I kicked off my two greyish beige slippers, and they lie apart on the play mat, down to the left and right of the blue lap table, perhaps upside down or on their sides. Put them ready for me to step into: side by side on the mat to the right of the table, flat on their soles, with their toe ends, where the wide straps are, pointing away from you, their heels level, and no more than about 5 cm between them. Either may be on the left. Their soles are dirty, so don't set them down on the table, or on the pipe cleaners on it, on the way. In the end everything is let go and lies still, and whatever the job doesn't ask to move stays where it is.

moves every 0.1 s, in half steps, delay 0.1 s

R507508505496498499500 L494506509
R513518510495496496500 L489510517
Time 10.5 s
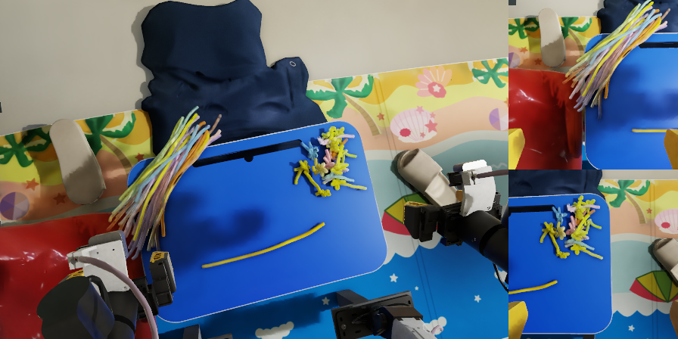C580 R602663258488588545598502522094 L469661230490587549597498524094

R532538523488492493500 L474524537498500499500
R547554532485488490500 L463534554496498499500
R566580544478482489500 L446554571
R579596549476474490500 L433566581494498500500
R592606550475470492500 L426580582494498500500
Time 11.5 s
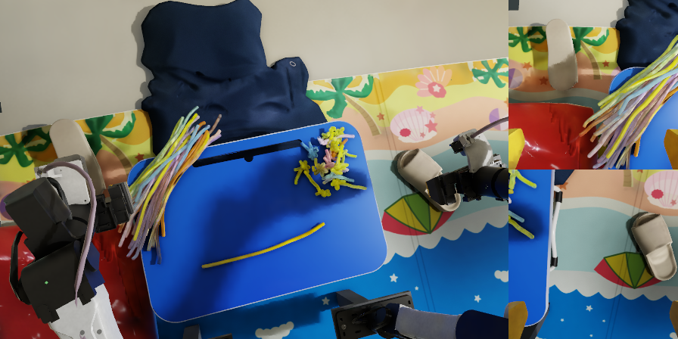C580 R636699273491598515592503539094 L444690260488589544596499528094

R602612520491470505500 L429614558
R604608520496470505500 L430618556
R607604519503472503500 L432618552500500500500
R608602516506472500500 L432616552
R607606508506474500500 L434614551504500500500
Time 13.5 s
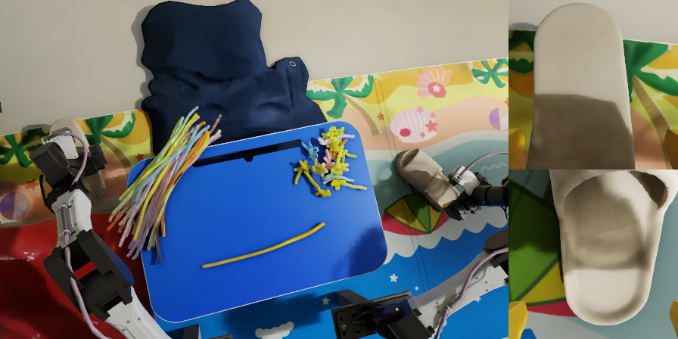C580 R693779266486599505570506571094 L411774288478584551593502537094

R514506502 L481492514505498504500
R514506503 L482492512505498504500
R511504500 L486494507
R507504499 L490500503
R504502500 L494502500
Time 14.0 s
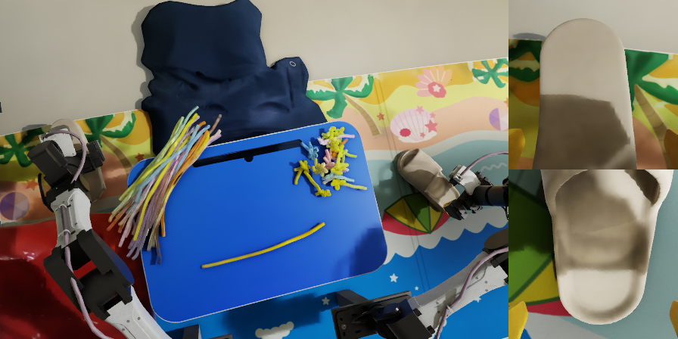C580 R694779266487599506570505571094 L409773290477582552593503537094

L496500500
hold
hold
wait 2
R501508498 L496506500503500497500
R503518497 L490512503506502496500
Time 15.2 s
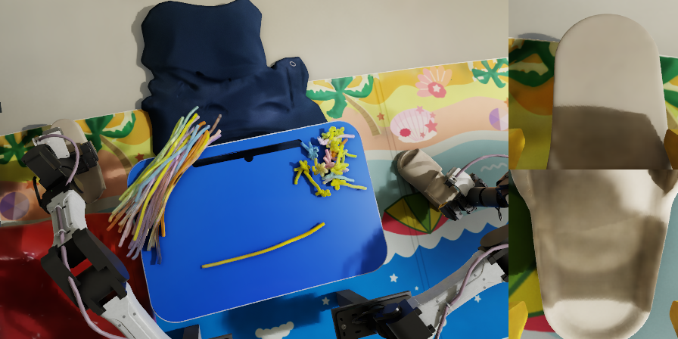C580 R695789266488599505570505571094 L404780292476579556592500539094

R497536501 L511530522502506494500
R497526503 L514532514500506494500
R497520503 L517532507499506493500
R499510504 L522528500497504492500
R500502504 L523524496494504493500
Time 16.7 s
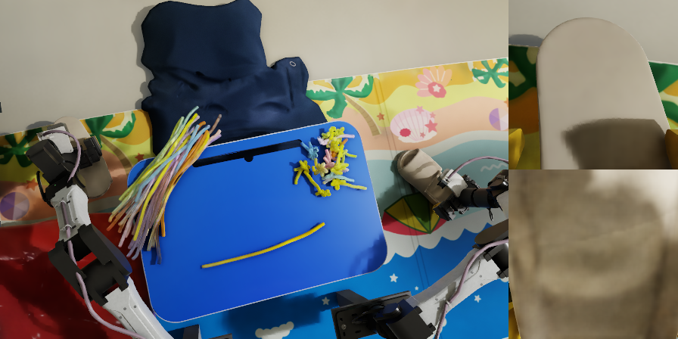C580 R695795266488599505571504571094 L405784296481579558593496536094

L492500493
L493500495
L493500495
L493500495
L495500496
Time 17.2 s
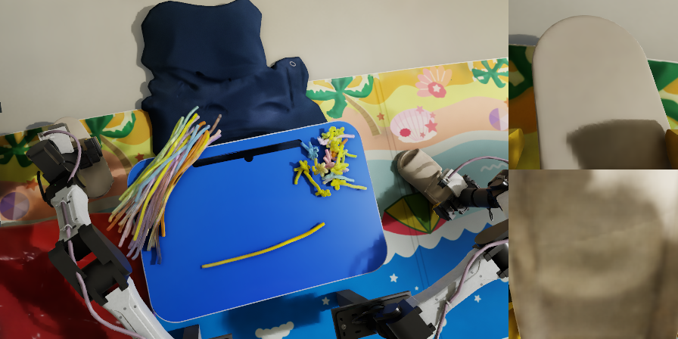C580 R695795266488599505571504570094 L405784295481579558593497536094

L495500496
L495500496
L495500496
L495500496
L497500497
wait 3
L501496498
L501492496
L504484491
L504474484
L502456486
L494426498507500505500
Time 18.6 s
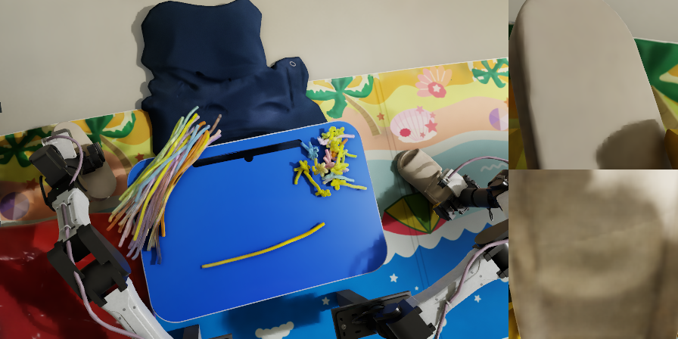C580 R695795266488599505571504570094 L407788290483582555593495536094

L493418506508500507500
L491406516511500509500
L487402527513502510500
L484400534515502510500
L484402541517502511500
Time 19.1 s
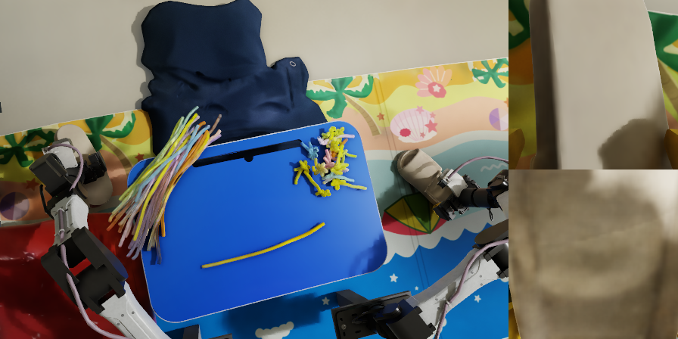C580 R695795266488599505571504570094 L408787284483585551592496538094

L487406544517502511500
L488410547518504509500
L487412549518504509500
L489412549518504509500
L489412549518504509500
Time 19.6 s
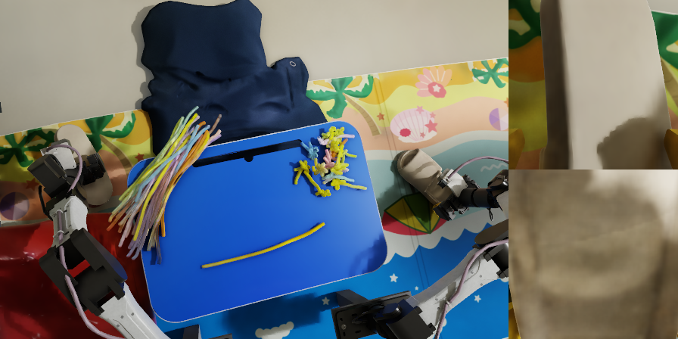C580 R695795266488599505571504570094 L408786284482584550592497538094

L490418546518504509500
L496438537513504505500
L504468521506502500500
L510496508
L512508503
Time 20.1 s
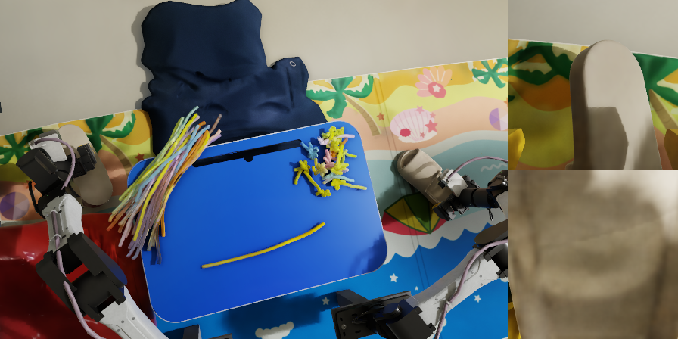C580 R695795266488599505571505570094 L404775289478579557593499538094

L510508502
L506508500
L504506500
L503506499
L501506498
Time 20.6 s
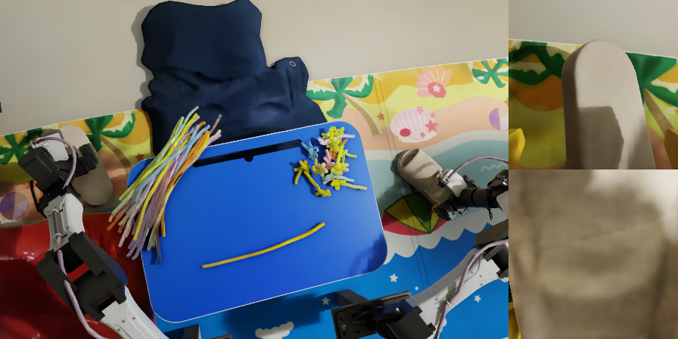C580 R695795266488599505571505570094 L405775289479580557593498537094

L500506500
L501506498
L500504500
L500504500
L500504500
L500504500
L498504499
L498504499
L500504500
L497508501502500494491
L496512505502498490491
L494524510505496478500
L494542510507494466500
L497554507508492460500
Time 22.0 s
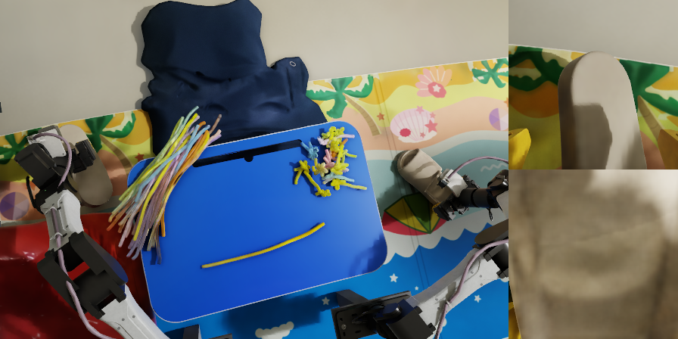C580 R695795266488599505571505570094 L406775293485580558592490537086

L493556501509490456500
L492548499508490460500
L495542502510492465500
L499532504509494473500
L500528500507496477500
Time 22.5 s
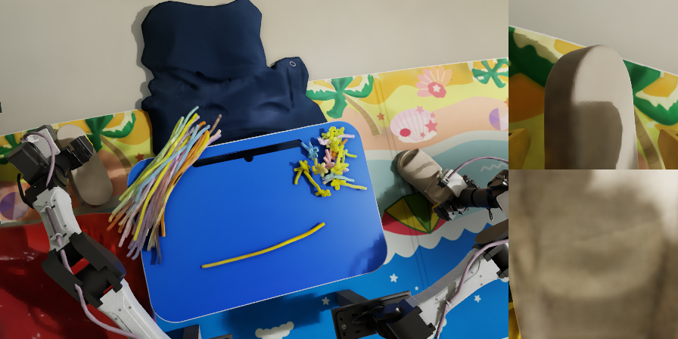C580 R695795266488599505571505570094 L405783295500579561585468541086

L500522494504496484500
L497516490504496491500
L494514487500498494500
L494516487
L493516486
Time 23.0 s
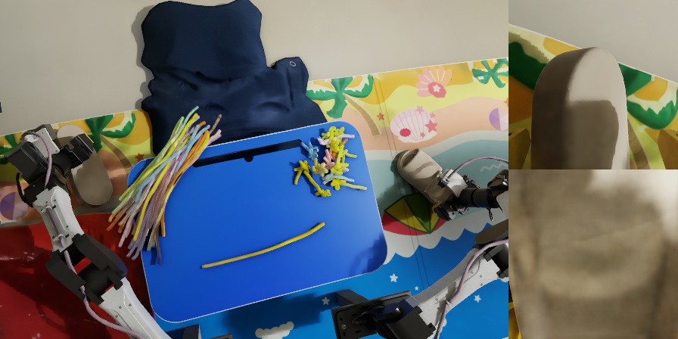C580 R695795266488599505571505570094 L406783296505578562583462541085

L493518486
L495520485
L497514490
L501506498
hold
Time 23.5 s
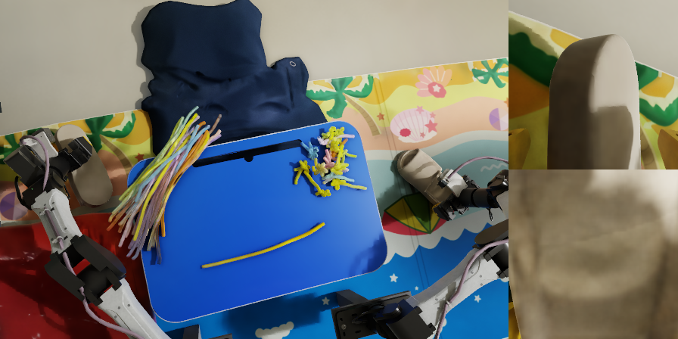C580 R695795266488599505571505570094 L405786294505578562582461543085

hold
L501496503
hold
R500498500500500500460 L501498503501500503460
R500498500500500500460 L501498503501500503460
R500498500500500500460 L503502499498500499460
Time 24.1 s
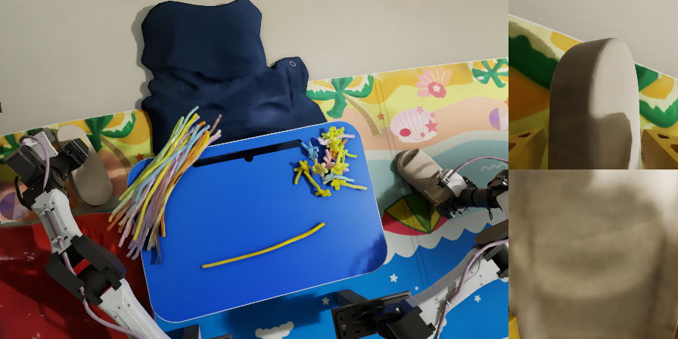C580 R695795266488599505571505570075 L404785295504577563582461542046

R500498500500500500460 L507504494496500499460
R500498500500500500460 L502504494496498500466
R500498500500500500460 L498502495497498503479
L496502494497498503482
L494502493497500503483
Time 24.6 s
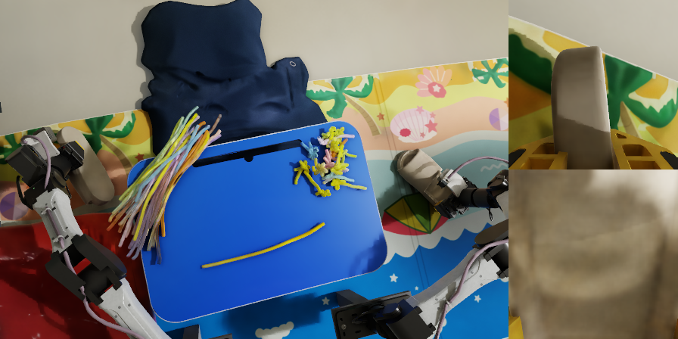C580 R695795266488599505571505570075 L406785295506577564581459541017

L492500493497500503484
L491500494499500504484
L491498494
L491496494
L491492494
L491488496
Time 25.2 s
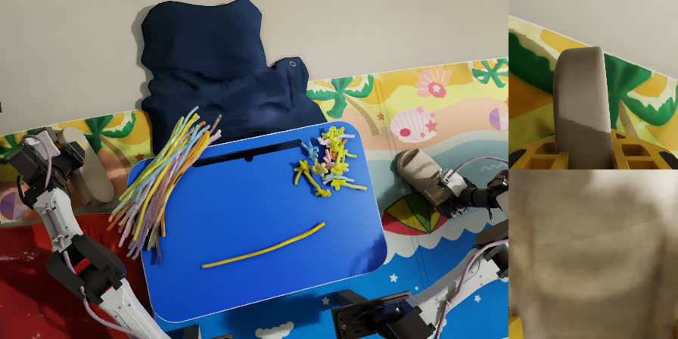C580 R695795266488599505571505570075 L406785295507577563582460541016

L491484496
L490482498
L489484500
L488484504
L488482504
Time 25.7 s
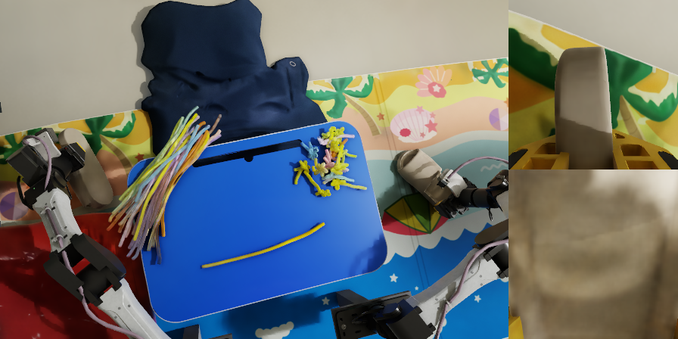C580 R695795266488599505571505570075 L407785294507578562582461541016

L488482504
L488482504
L490482504
L490482504
L490484504
L493484508
L496484509
L500484511
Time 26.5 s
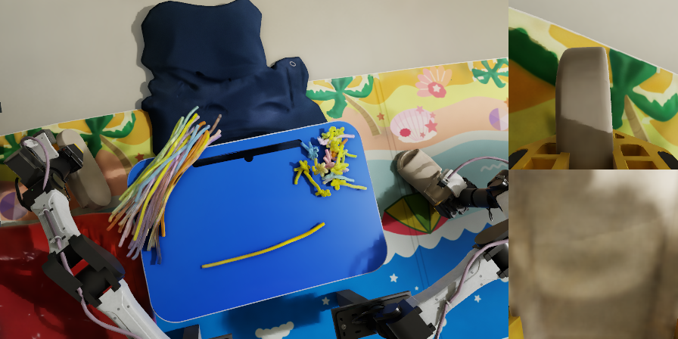C580 R695795265488599505571505570075 L405785293506579562582461542015

L500486511
L500488511
L503488510
L503488510
L501488509
L503490510
L501490509
L501492507
L501490507
L501492507
L501492507
L501494507
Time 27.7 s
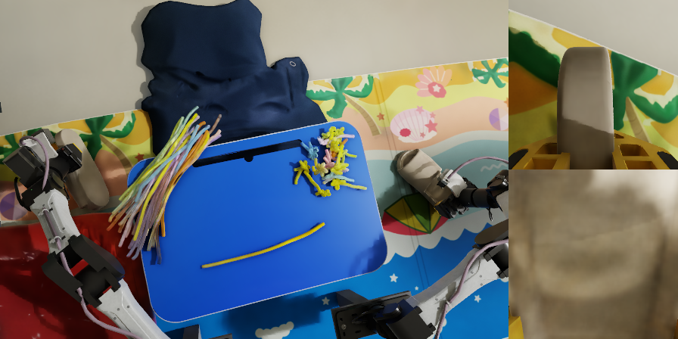C580 R695795265488599505571505570075 L405785293504579561582462543015

L501494507
L502496505
L506500502
L504502500
L503502499
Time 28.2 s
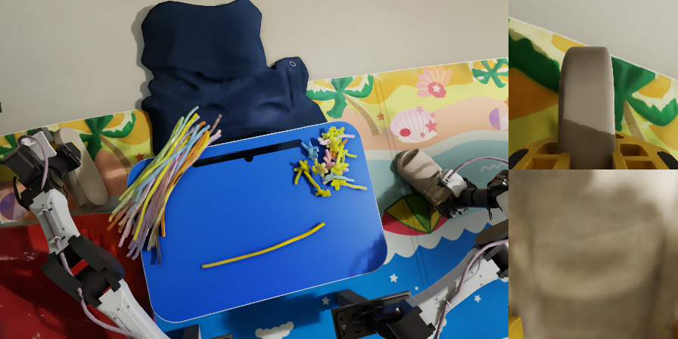C580 R695795265488599505571505570075 L404783294504578563582462542015

L503504499
L503504499
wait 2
L501504498
L501504498
hold
R500492500 L501494498
R499484502 L502486501
R490474504502506501490 L506466507499502502490
R482462508502510501490 L507444514502506505490
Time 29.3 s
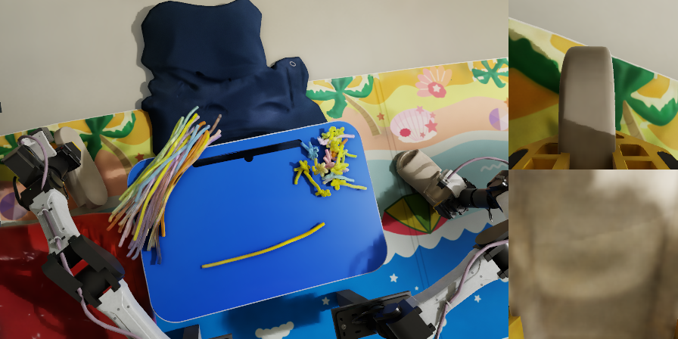C580 R693794264487599504571507570075 L404783294505578563582461542015

R466452510504524500490 L518416531508516512490
R455444521508534497490 L532402543510524519490
R428452518508550497490 L556396559514538529490
R410464515507564499490 L573398570518548535490
R393482502504574500490 L587400574521556543490
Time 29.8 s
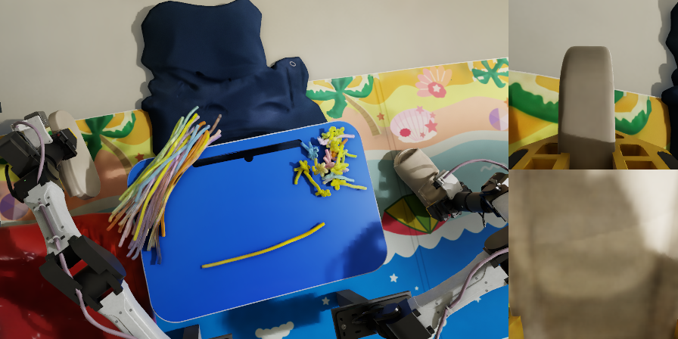C580 R682787262491599507584503554075 L409761305504572569592470526015

R387492496502580501490 L592404572522558548490
R402504493500572500490 L599406564523558550490
R420512496501566498490 L601404560526558554490
R448520501501550496490 L606402553525556555490
R464524503501538496490 L610404549527554556490
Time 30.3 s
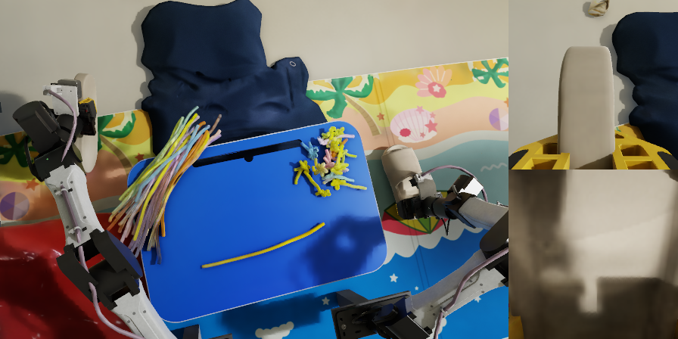C580 R660790258496600509598502518075 L428739321511560579599499487015

R485524509503524497490 L615408542529554557490
R494528509503516499490 L621412536529552557490
R496530505502508501490 L627420527527550556490
R494532500 L631424523529550557490
R491532496 L636432516530548555490
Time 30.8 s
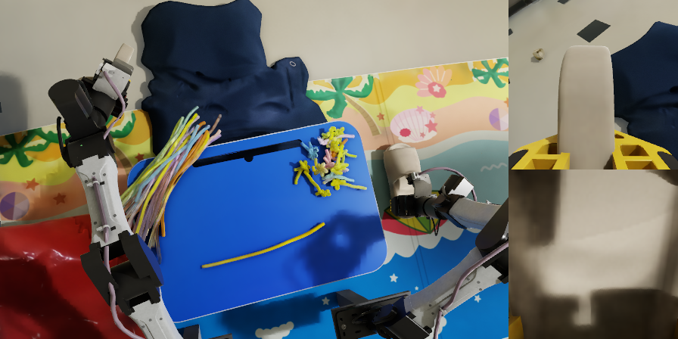C580 R660791260500599511600499509075 L454718331521547586584537460015

R490528498 L639436509530546555490
R493524501499502504521 L643446499530544553490
R493524501499502504521 L645450494531544551490
R493524501499502502517 L646460486530542549490
R495520502 L646466481529542546490
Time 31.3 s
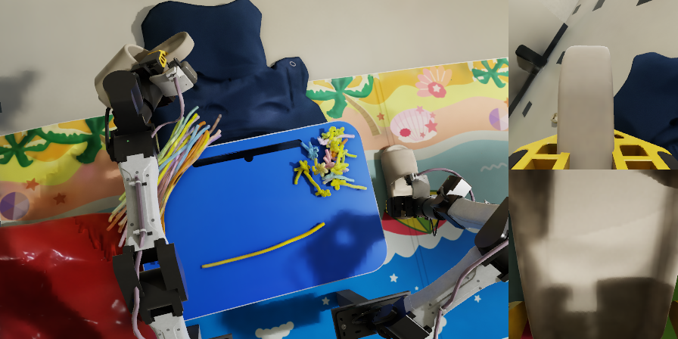C580 R659793259499599510600500508094 L485704333535536587553569450015

R498504506 L649476474528540542490
R501488507 L649482467529540540490
R506468507 L650490459526538536490
R507448505503500499500 L648496454525538534490
R512422507505500498500 L646500447526538532490
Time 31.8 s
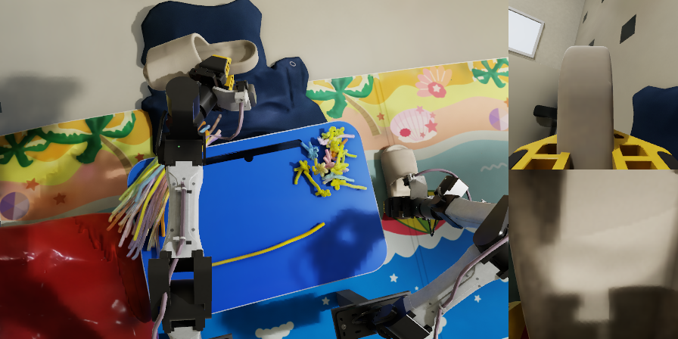C580 R658794258498600508600501508094 L518697328552529580523586454015

R516402509508502497500 L644506444525538529490
R514384503506500496500 L640512436524536527490
R505376498 L640516431522536526490
R502368494 L637522423519536523490
R500366494503498499500 L634522420520538521490
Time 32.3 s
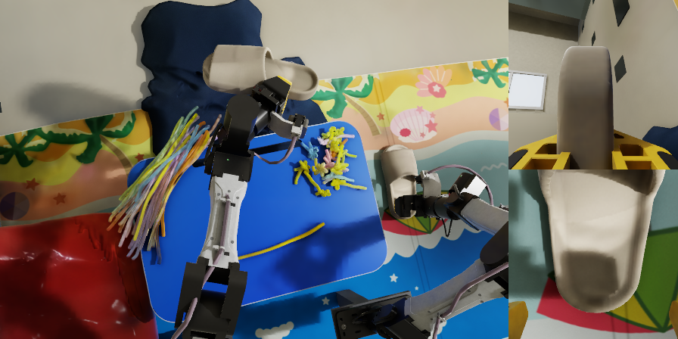C580 R659773259498600509600501508094 L550698316569527567499593463015

R500390496 L628526413519538518490
R503416499 L625528410517538516490
R504450500 L618530405516536515490
R504468500 L612532403514536514490
R506476502 L594530411513532512490
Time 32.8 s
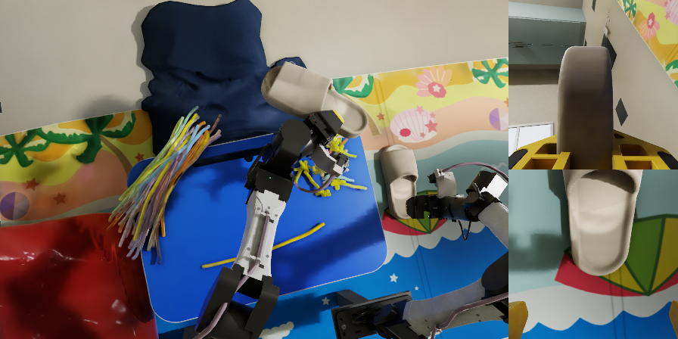C580 R658760258498600508600501508094 L578702298582528549483595473015

R506476500 L576526423513526510490
R506476500 L549522442510518508490
R506476502 L528518457508512507490
R506480502 L510512476507506505490
R503490499 L500510485505504504490
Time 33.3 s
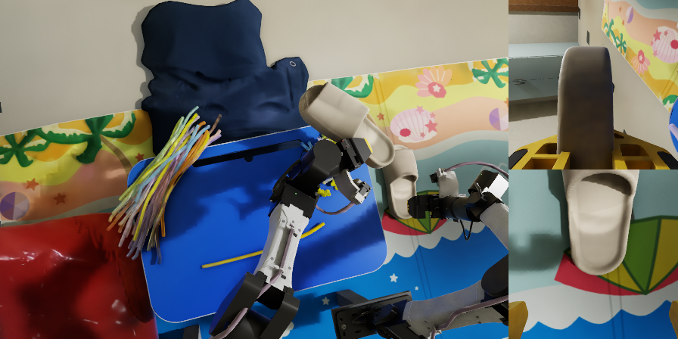C580 R659758258499599510600500508094 L591704286588529538477595480015

R500498496 L495510491
R498502495 L495510491
R498502495 L494510493
R498502495 L494510493
R498502495 L495508496
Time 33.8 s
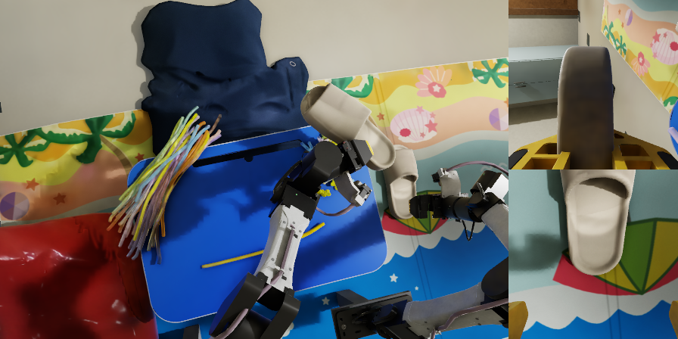C580 R659757258499599511600500509094 L590705286588529537476595481015

R497502497 L497506497
hold
hold
hold
hold
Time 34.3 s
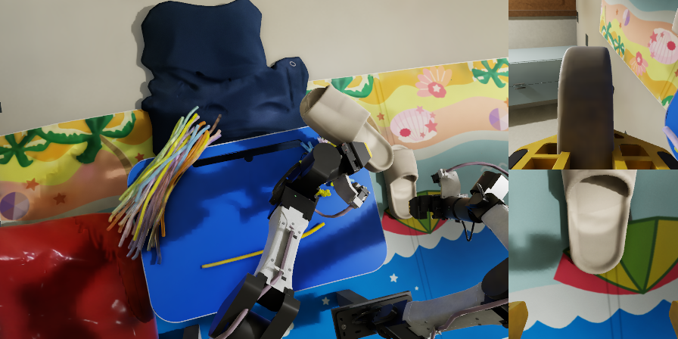C580 R659757258499599510600500509094 L590705285588530537475595482015

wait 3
R493494501502498505500
R488488504505494509500
R475470514514484519500
R466456521520476525500
R451430536534466533500
R444410553545458538500
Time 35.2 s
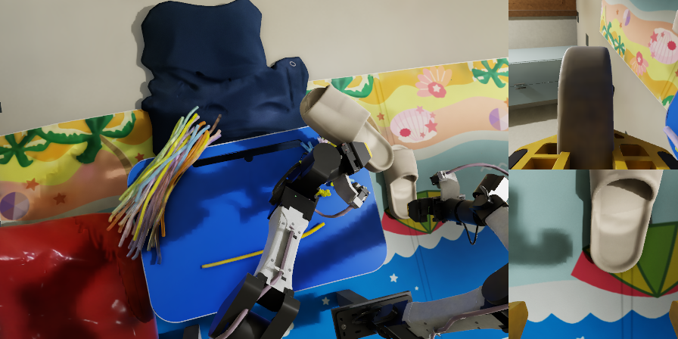C580 R652752257483598514597514518094 L590705285588530537475595482015

R437386565557452540500
R434374573565448541500
R426368571570446541500
R422364570572446540500
R414368564571450537500
